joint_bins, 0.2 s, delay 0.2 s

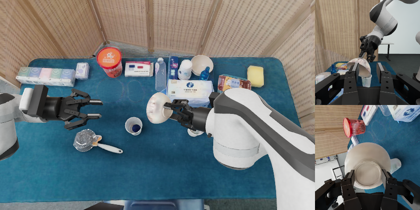R joints 30 -7 -14 -147 92 139 -76, 467 -7 246, 29 79 -54, -34 -44 -83, 50. L joints 34 8 0 -137 -68 75 102, 421 232 311, 12 -99 0, -99 -12 0, 34. Camera 249 16 858, 36 4 -93, 13 -99 1

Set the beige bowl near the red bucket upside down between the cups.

128 133 139 129 85 145 182 119 128 128 128 128 128 128 128 103
